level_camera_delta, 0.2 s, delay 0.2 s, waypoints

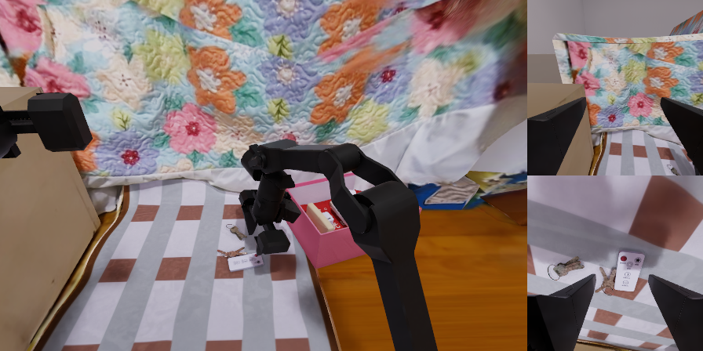R -21 512 490, -24 97 -3, 33 6 -94, 62. L -303 124 359, -12 -4 99, 99 1 12, 86. Camera 569, 0 55 84, 100 0 0

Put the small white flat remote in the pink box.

R504524488493510499501 L500503504498500500500
